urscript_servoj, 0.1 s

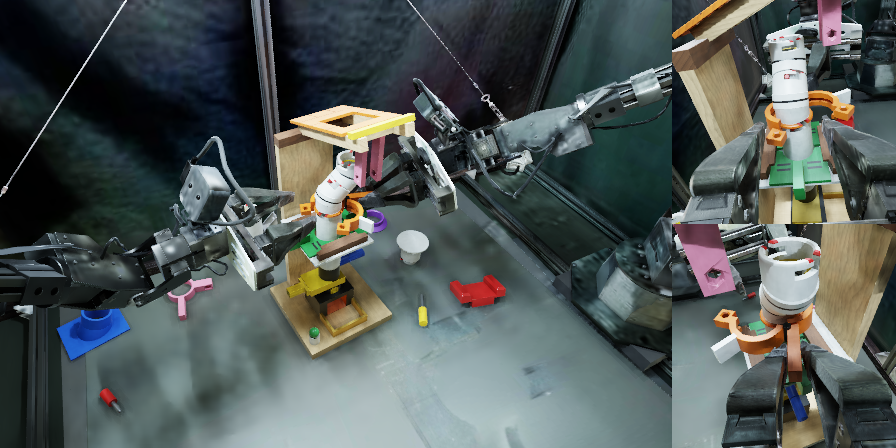R joints -44 -6 43 -61 -37 48, 219 -66 223, 18 95 -26, 98 -19 -2, 9. L joints 39 2 43 37 -53 -18, 214 36 237, 17 -99 1, -98 -17 -10, 46. Camera -225 189 633, 67 -32 -67, -42 -91 1
servoj([-0.7668, -0.1091, 0.7491, -1.0587, -0.6382, 0.8322]) # right
rq_move(221) # right
servoj([0.6775, 0.0421, 0.7560, 0.6429, -0.9208, -0.3162]) # left
rq_move(84) # left

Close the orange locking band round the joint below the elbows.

servoj([-0.7486, -0.1163, 0.7581, -1.0370, -0.6264, 0.8198]) # right
rq_move(255) # right
rq_move(82) # left
